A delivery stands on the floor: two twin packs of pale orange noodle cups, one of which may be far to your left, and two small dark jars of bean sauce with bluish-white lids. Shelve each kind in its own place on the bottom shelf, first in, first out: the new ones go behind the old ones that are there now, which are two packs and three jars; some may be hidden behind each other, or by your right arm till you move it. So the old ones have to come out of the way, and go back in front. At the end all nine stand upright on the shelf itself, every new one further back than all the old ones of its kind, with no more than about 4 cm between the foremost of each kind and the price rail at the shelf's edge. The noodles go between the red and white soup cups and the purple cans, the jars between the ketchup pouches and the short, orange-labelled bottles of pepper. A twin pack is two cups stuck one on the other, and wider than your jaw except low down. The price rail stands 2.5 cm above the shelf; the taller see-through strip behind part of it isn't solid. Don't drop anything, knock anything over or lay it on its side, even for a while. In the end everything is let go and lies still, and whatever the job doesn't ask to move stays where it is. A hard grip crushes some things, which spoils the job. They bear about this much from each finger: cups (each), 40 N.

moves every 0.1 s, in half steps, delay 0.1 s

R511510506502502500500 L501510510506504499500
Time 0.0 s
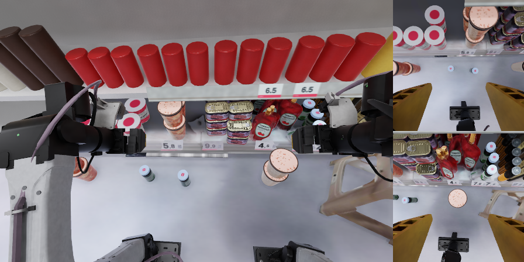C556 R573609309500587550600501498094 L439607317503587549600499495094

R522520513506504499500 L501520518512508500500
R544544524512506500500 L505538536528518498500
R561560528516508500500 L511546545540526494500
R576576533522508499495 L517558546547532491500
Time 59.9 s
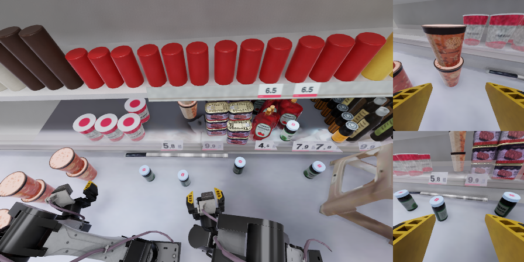C556 R491676298484517597599502516083 L357677308473521594596497528093

R420516481497466492500 L457524484511524505500
R443526500499476494500 L481528507509522505500
R456534515501482496500 L493532519509516505500
R467538523501488496500 L500534526508512503500
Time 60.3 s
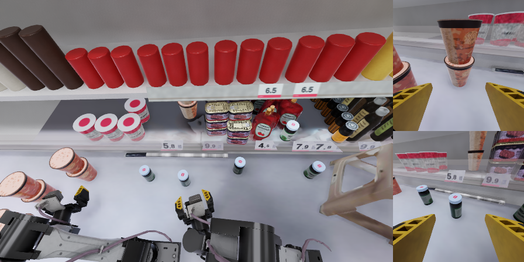C556 R480677296470517594595501530083 L349680306479516596598499522093

R475536526501492496500 L500534526508508497500
R478524517501494496500 L501526520505508493500
R481514509502494498500 L497516510503506493500
R484506504 L494508503
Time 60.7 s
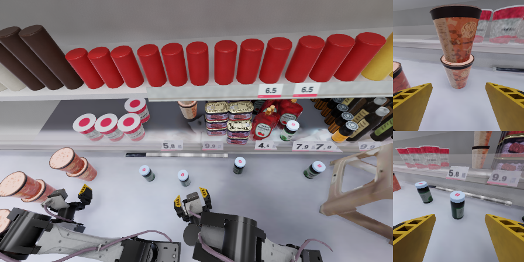C556 R479682299468517593595499532083 L349684309481513597598499519093

R486508504 L496510503
R488508504 L498510502
R488508504 L498510502
R490504501 L500510502
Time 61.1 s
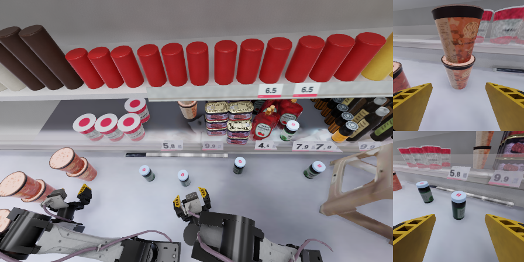C556 R478682299467516593594498533083 L348684309481513597598499519093

R494502501 L502506502
hold
hold
hold
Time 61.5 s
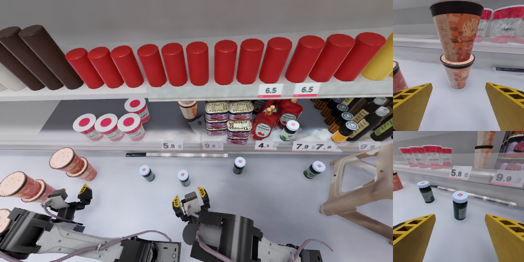C556 R477682299467517593594499534083 L348685309483512598598498518093

hold
hold
R496512513500504500500 L494510515502504502500
R490524528500508500500 L488520530506508501500
R484542545500512500500 L485532553510512501500
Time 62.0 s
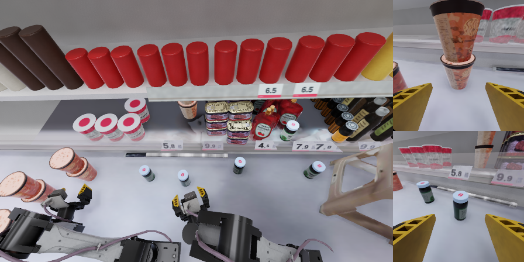C556 R476683301467516593594499533083 L347686311484511598599500516093

R481550553500514498500 L485538565512516496500
R482548559500512498500 L490532570507512493500
R483542561500508498500 L494520570505506493500
R486530559 L495504563
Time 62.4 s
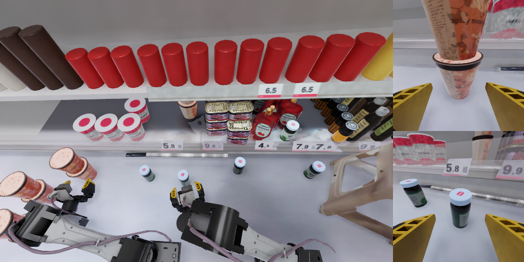C556 R472691310474515595597500526083 L345692321492506600600500508093

R486524555 L489500560
R485516547497496494500 L485500547500492498500
R485514538497496494500 L486502540500490498500
R489512520497496496500 L490504526498492498500
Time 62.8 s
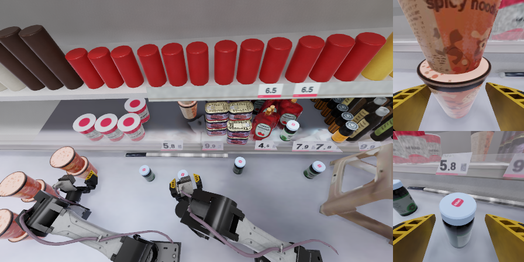C556 R471694320477515596597500524083 L345692331494505600600500506093

R493510505497496496500 L492506513498492498500
R495510497497496496500 L493506505498494498500
R497508496 L492504503
R497508496497498496495 L494502503
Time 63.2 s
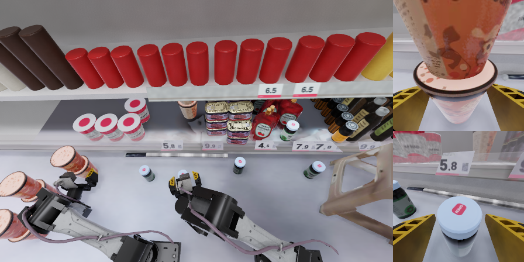C556 R470694322475516596597500525083 L345692333493505600600499507093

R500508498497498496495 L494502503
R500506498499500496489 L494502503
R500504498500500498489 L496500501
R500504498500500498489
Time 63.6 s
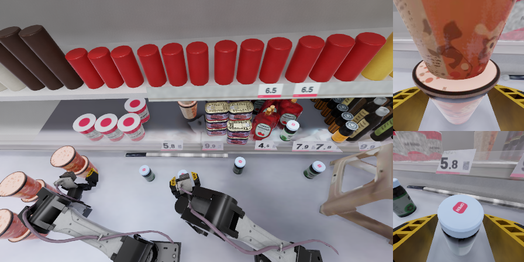C556 R470695322475517595597499525072 L344693333492506600600498508093

R500502500500500500493
hold
hold
hold
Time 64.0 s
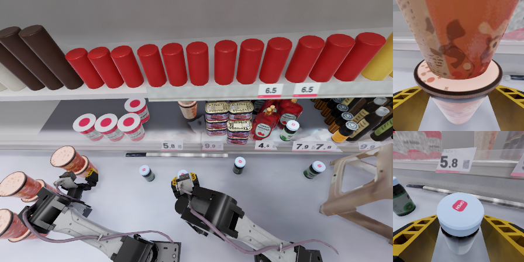C556 R470695322475517595597499525062 L344693333492506599600498509093

hold
R500498500500500500495
R500498500500500500495
R500496500500500500489 L500498500500500500495
R500496500500500500489 L500498502500500500495
R500460500500500500489 L500498502500500500489
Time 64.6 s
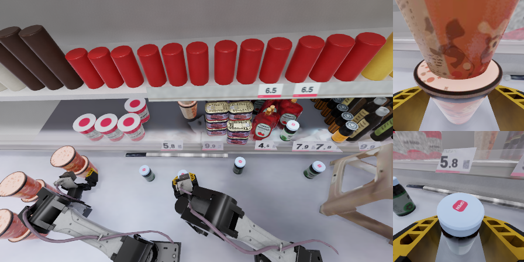C556 R470695322475517595597499525051 L344693333492506599600498509090

R500424500500500500489 L501496504502500500489
R512388502501496504489 L501490504502500500489
R522362509504494512489 L500484502500500500489
R558350524506494515495 L500472502500500500489
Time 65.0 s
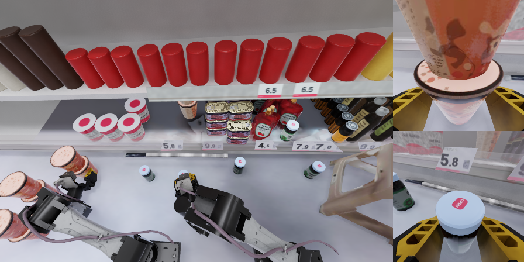C556 R472692321475523594596493528044 L344693333491506599600498509080

R596354533506494513495 L500458502500502500495
R630372536503498510495 L500448502502502502495
R640384532505498509505 L500440502503500504495
R643396526507498509500 L498438502505500505505
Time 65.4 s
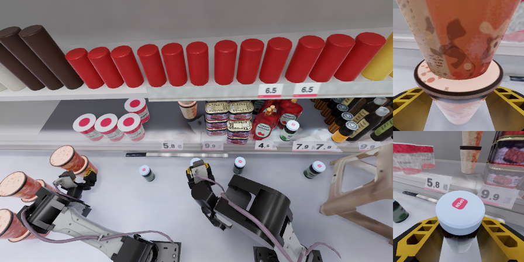C556 R490674326475523594596496527044 L344692333491508599599495509080

R643404522507498509500 L495432505505502507500
R646414517509502509500 L493440505505502509500
R643416514511502508500 L495448505505502507500
R645424509513502506500 L497454505505502507500
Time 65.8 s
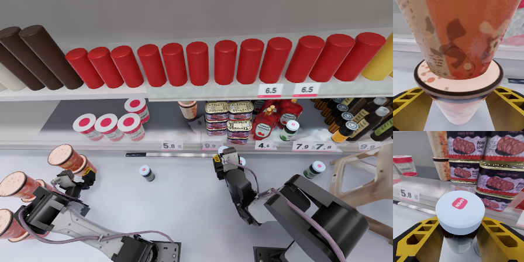C556 R519663332481524595598498520044 L344690333491508599599495509080

R647428507515502506500 L499454504505502507500
R646434505515504506500 L499454504505502507500
R642440504515504504500 L499454504505502507500
R640444502514502502500 L497460505503502508500
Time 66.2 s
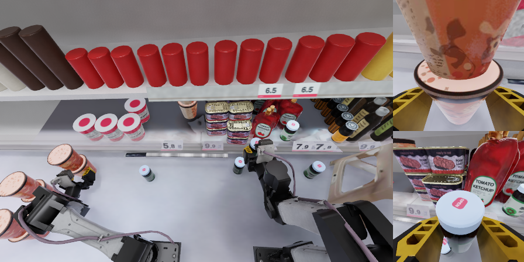C556 R550656335494522597600500507044 L344688333491507599599496509080

R639444500512502500500 L498472502
R638442502514500500500 L502488502
R639424512520500497500 L506502499
R638416520521498495500 L506506499
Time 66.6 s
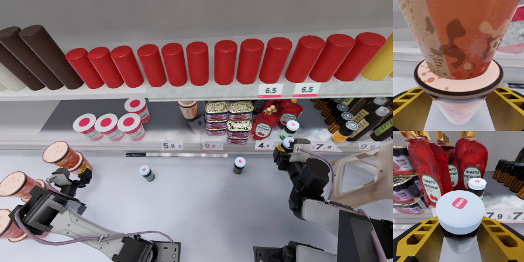C556 R579656333506525597600502493044 L343683334491506599600499509080

R636434517515496494500 L502504500
R613456512511494494500
R594466511511492492500
R562474511511490492500
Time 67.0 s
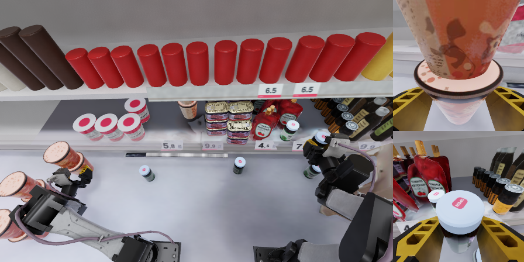C556 R605652334513523597599504486044 L344684334491506599600498509080

R544478510511490492500
R520472511513490492500
R508460511513490490500
R502452512513490490500
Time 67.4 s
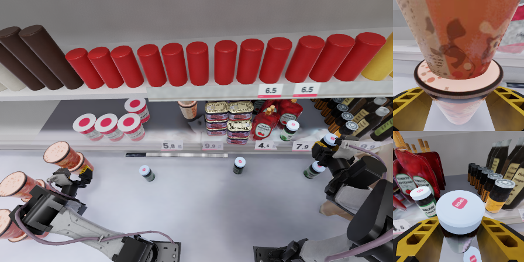C556 R612656334512524596599505487044 L344684334492506599600498509080

R502450512515492490500
R503454510513494490500
R503458508511496490500
R503462508511496492500
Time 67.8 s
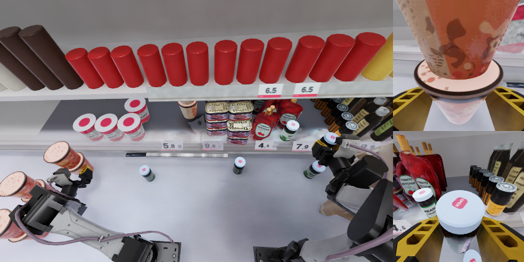C556 R612655335509522597599504489044 L344684334492506599600498508080

R503468504509498493500
R500476502505498495500
R500484500
R500486500
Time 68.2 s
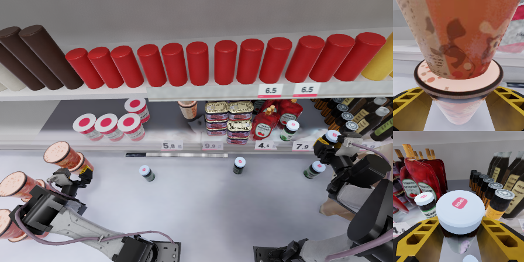C556 R613652336508518598600502491044 L344684334492506599600498508080

R500492500
hold
hold
hold
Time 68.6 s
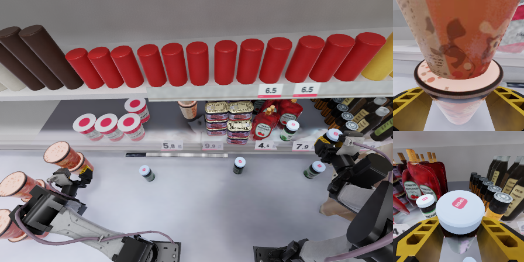C556 R612650336508517598600501491044 L344684334492506599600498508080

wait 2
R502502516 L512494502
R505504534 L527486502
R512510567 L559470504500502498500
R510528596 L586450506
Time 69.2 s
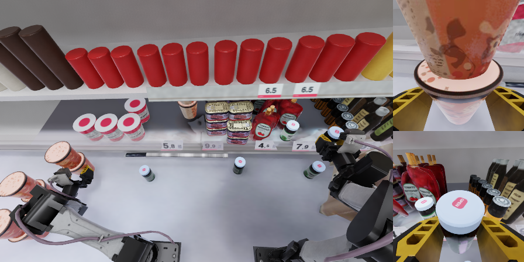C556 R614647339508515598600499492044 L346684333492507599600497508080

R510548612495504507500 L608426509501502504500
R513552615495506507500 L620416507501502504500
R519556615495508507500 L628420504
R519560615497508507500 L630426501500498502500
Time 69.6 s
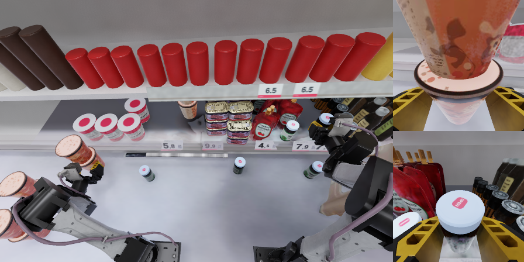C556 R614651357506515599600498494044 L365674335497507600600498503080

R516558613495508507500 L632434501498498500500
R514556611493508509500 L630438501
R512546609495506507500 L630442501500496500500
R514536607497506505500 L629448499
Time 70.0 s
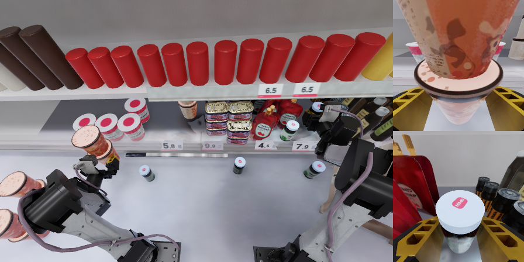C556 R617656376506516598600499494044 L390662337503507600600499497080

R512538599497506505500 L629456497499494496500
R510542594497506507500 L629460495499494496500
R505552578497506507500 L626468492499494494500
R504560566497506507500 L623476486499492494500
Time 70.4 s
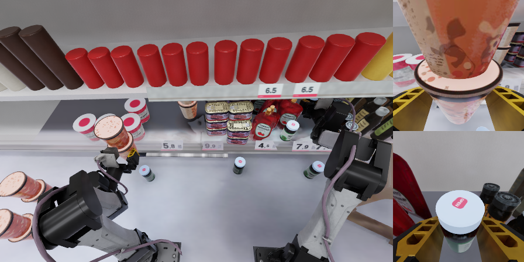C556 R619657393507516599600498493044 L416652338509506599600501491080

R501562548495506507500 L615482483499490494500
R500560538495504507500 L602486481501486494500
R498550525495504507500 L575494485499480494500
R496540515497504505500 L549504487497474494500
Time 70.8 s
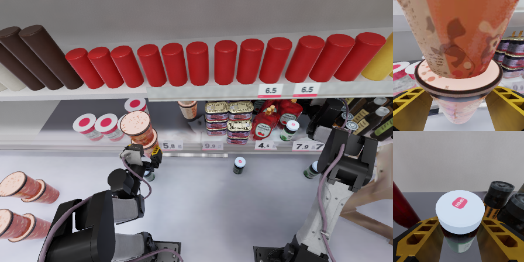C556 R620661400508516598600499492044 L442647337516504599599502484080

R495534509497504505500 L513510494495468495500
R493532507497502505500 L492514497493468495500
R493534507497502505500 L477520511493472497500
R493534507497502505500 L475516526497478496500
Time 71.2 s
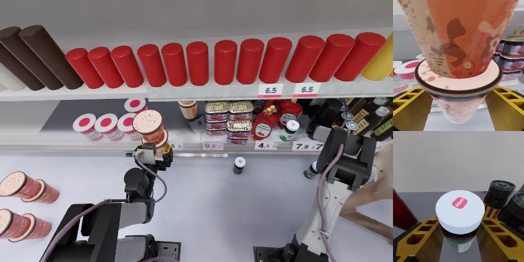C556 R621662401508516598600499492044 L449647338509506599600501491080

R493532505497502505521 L481520537499484496500
R494518503499502504520 L486520540501490496500
R498500486498502502511 L490520532501492496500
R497506466492502503500 L491520522499494496500
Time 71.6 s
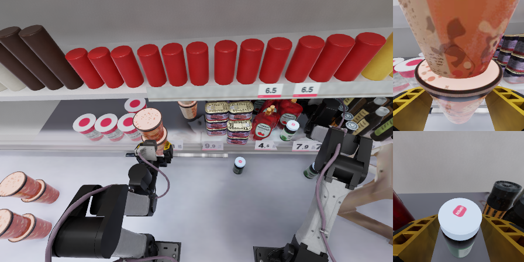C556 R620662402508514599600499492063 L448650343504507600600501496080

R494496432492502503500 L490512514501494496500
R493476408494502503500 L491504507502494498500
R491458382 L491502505502494498500
R496458361 L490500503502494498500
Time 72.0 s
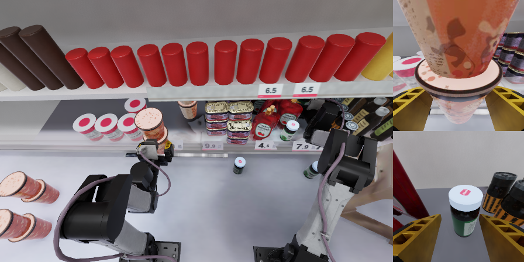C556 R617662394509517598600501491063 L448652344504507600600501496080

R493476343 L490502503501494496500
R486492336494496503500 L490502503502494498500
R478498335494494503500 L492502503500494498500
R474498338494494501500 L494500503
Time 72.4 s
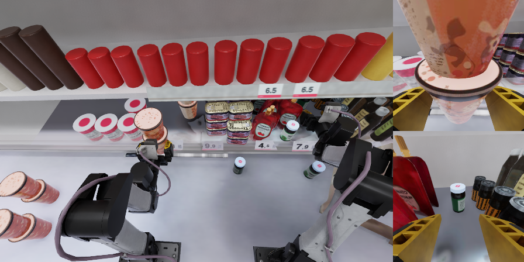C556 R617656370512516598599501488063 L447652344503506600600501497080

R473498354496492499500 L496500503
R473498371496492499500
R473504401496492499500
R475510423496492501500
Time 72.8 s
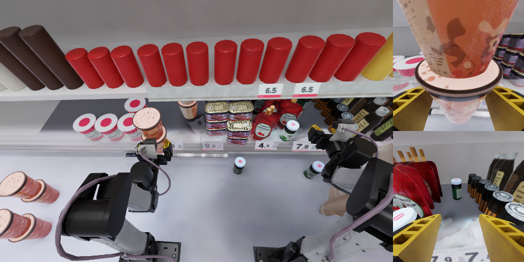C556 R616652349513515598599501487063 L446652345501506600600500499080

R477514451496492501500
R479518467494494501500
R480516475494494501500
R482516476494496501500
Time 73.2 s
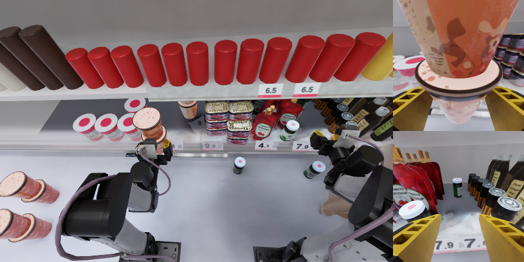C556 R615652344511515598599501489063 L446652345501506600600500499080

R484518476494496501500
R484520476494496501500
R489516481494496501500
R492510489
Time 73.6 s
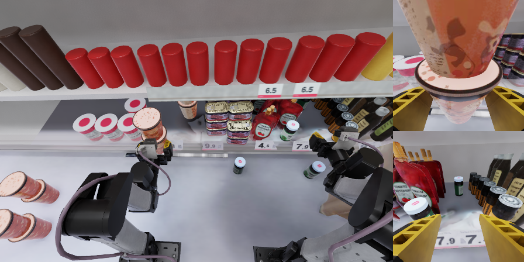C556 R614653342510516598599501490063 L447652345501506600600500499080

R497504494
hold
hold
hold
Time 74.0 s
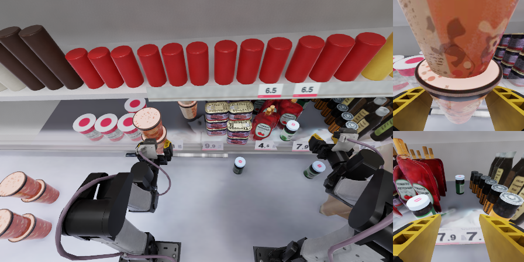C556 R613653341509517598600501491063 L447652345501506600600500499080

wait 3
L500506514
L500512530
L500510526
L500500512
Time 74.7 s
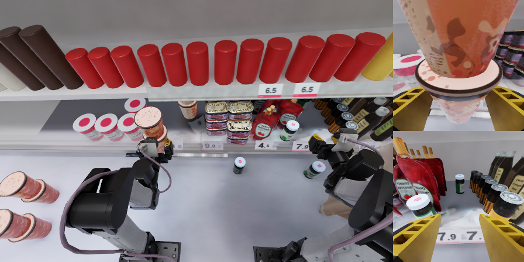C556 R613654341509517598600501491063 L447655348501508600600500499080

L500490500
L500490500
L500490500
L500490500
L499492510
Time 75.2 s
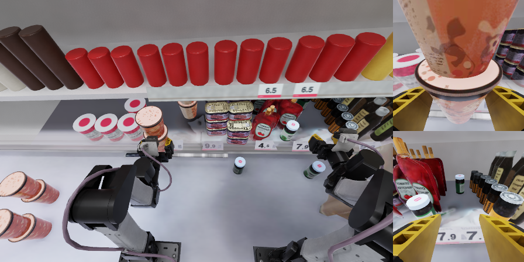C556 R613654341509517598600501491063 L447655349501508600600500499080

L499494522
L499498536
L500504544
L500510553
